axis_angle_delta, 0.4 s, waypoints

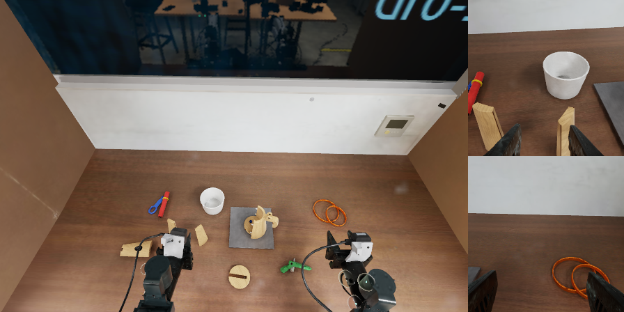R 260 -251 194, 99 6 -13, 5 -100 -3, 61. L 251 230 168, 94 -11 -31, -12 -99 -1, 32. Camera -45 70 889, 66 1 -75, 3 -100 1

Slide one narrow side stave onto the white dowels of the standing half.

right position: 1.8 4.5 2.4; rotation: -0.16 0.04 0.99 24.3; gripper: 6.0
left position: 1.4 -1.1 0.8; rotation: 0.38 0.74 -0.56 19.3; gripper: 3.0
